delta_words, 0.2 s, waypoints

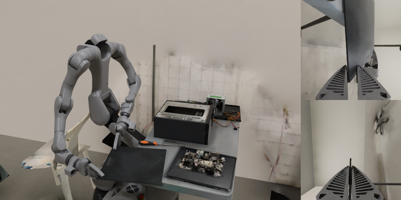R -265 882 1209, 81 0 -59, 0 100 0, 5. L -224 883 1499, -18 53 -83, -11 -85 -52, 27. Camera 884, 0 34 94, 100 0 0

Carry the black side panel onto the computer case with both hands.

R right 0 close 5 L right 0 tipaway 0 close 27
